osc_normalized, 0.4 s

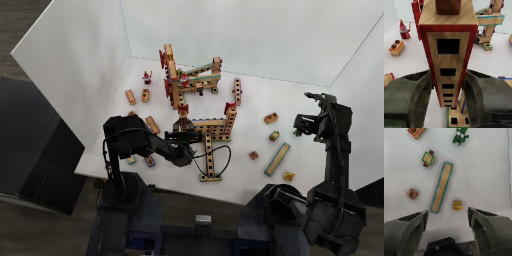R 219 -362 267, 18 -7 -98, -30 -95 1, 55. L 308 96 168, 94 10 -32, 11 -99 1, 31. Camera -197 31 996, 50 3 -87, 7 -100 1

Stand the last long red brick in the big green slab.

[0.000, 0.000, 0.000, 0.000, 0.000, 0.000, -0.64, 0.004, -0.004, -0.048, -0.001, -0.005, 0.003, 1.00]
